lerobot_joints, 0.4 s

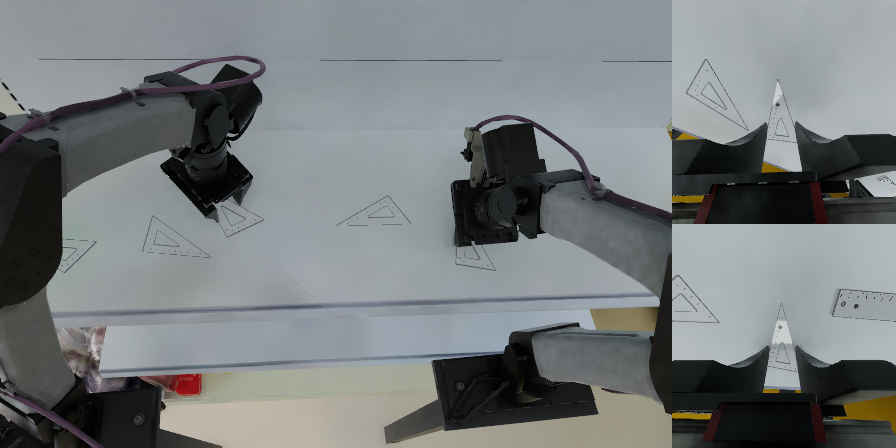R joints 5 74 32 -24 2 4, 234 -292 17, 40 0 -92, 1 -100 0, 42. L joints -33 112 81 -54 -13 -72, 310 109 38, 18 14 -97, 63 -77 1, 43. Camera -82 3 713, 45 -9 -89, -10 -99 5
{"right_j1.pos": 5.1, "right_j2.pos": 74.4, "right_j3.pos": 32.1, "right_j4.pos": -24.3, "right_j5.pos": 2.0, "right_j6.pos": 4.2, "right_grip.pos": 48, "left_j1.pos": -33.5, "left_j2.pos": 112.4, "left_j3.pos": 80.6, "left_j4.pos": -53.7, "left_j5.pos": -12.5, "left_j6.pos": -72.3, "left_grip.pos": 50}

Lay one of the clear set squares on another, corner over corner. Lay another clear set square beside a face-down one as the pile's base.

{"right_j1.pos": 5.1, "right_j2.pos": 74.9, "right_j3.pos": 31.6, "right_j4.pos": -25.6, "right_j5.pos": 1.9, "right_j6.pos": 4.2, "right_grip.pos": 44, "left_j1.pos": -31.0, "left_j2.pos": 114.0, "left_j3.pos": 80.3, "left_j4.pos": -51.6, "left_j5.pos": -11.3, "left_j6.pos": -69.9, "left_grip.pos": 44}
